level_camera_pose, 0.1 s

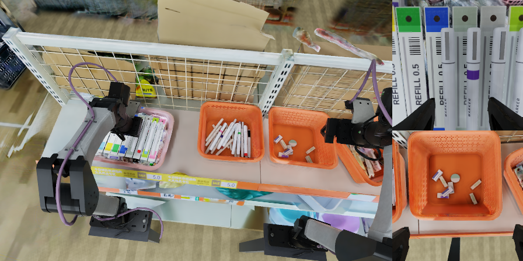R 434 605 315, 3 89 46, 99 2 -11, 90. L -226 776 410, 4 97 24, 99 0 -17, 47. Camera 909, 2 88 47, 100 -2 0
R609651329503589546599502489090 L444694352504597524599500483047

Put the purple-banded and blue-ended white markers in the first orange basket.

L444696352504597524599500483048
